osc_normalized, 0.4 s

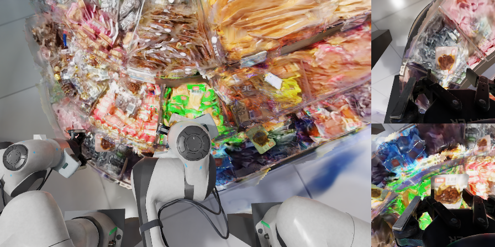R 298 25 985, 30 11 -95, 33 92 21, 65. L 302 366 814, 25 -23 -94, 97 0 26, 78. Camera 78 9 1852, 28 -1 -96, -4 -100 0

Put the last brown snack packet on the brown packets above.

[0.022, -0.033, 0.551, -0.120, -0.113, 0.124, -0.46, 0.000, 0.000, 0.000, 0.000, 0.000, 0.000, -0.78]
